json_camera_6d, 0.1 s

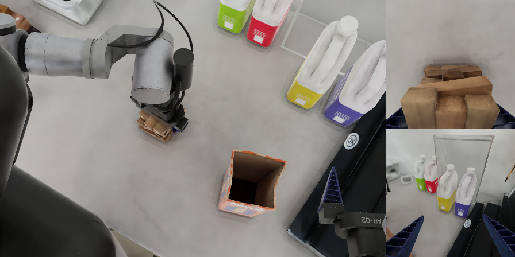R 293 77 601, 8 -84 53, 100 6 -6, 103. L -79 -19 879, 0 30 95, 83 53 -16, 77. Camera 852, 0 -30 -95
{"right": {"position": [0.293, 0.077, 0.601], "rotation": [-0.019, -0.536, -0.844, 0.997, 0.055, -0.057], "gripper": 0.103}, "left": {"position": [-0.079, -0.019, 0.879], "rotation": [0.550, -0.796, 0.252, 0.835, 0.526, -0.161], "gripper": 0.077}}

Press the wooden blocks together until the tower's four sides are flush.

{"right": {"position": [0.293, 0.077, 0.601], "rotation": [-0.019, -0.536, -0.844, 0.997, 0.055, -0.057], "gripper": 0.103}, "left": {"position": [-0.078, -0.018, 0.879], "rotation": [0.551, -0.796, 0.251, 0.834, 0.527, -0.161], "gripper": 0.103}}
